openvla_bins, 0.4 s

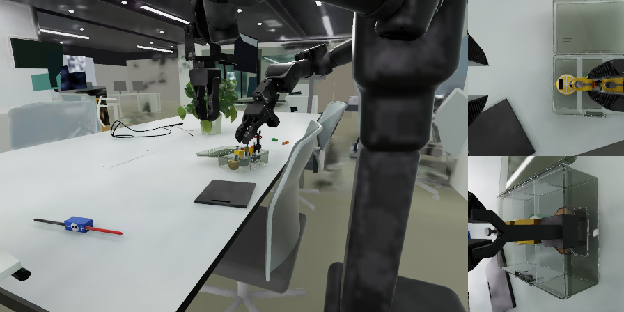R 28 -60 923, -48 81 -33, 73 17 -66, 17. L -81 -119 796, 3 96 29, 73 18 -66, 32. Camera 297, -1 -96 -28

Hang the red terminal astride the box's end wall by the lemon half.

132 115 127 128 128 127 45 128 128 128 128 128 128 87
